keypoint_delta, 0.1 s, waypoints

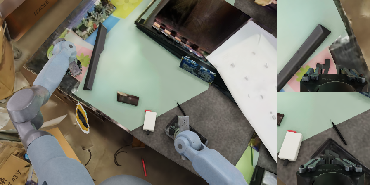R 178 1302 306, -1 90 43, 100 0 4, 9. L -334 1315 598, -9 99 14, -86 0 -51, 37. Camera 1669, 0 94 35, 100 0 0

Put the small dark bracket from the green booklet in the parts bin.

R498500500508499500490499500 L500499501496501498504500503
